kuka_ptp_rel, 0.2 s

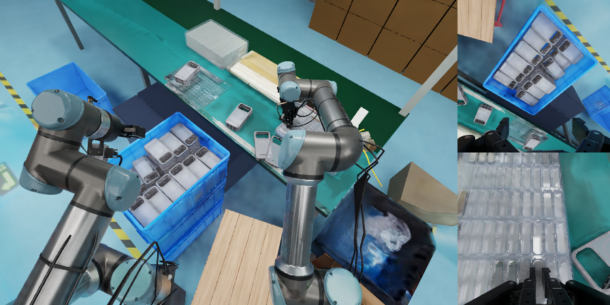R joints 89 -40 55 -92 -105 -47, 743 -260 57, -24 -24 -94, -73 68 1, 13. L joints 71 -127 112 -103 -82 -16, 373 356 420, 48 -2 -88, 2 100 -1, 88. Camera -82 48 1039, 55 0 -84, 3 -100 3

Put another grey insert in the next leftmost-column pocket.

R: PTP_REL {A1 0.07, A2 -0.11, A3 0.12, A4 -0.17, A5 0.03, A6 0.38}
R: GRIP(20.1)
L: GRIP(87.6)
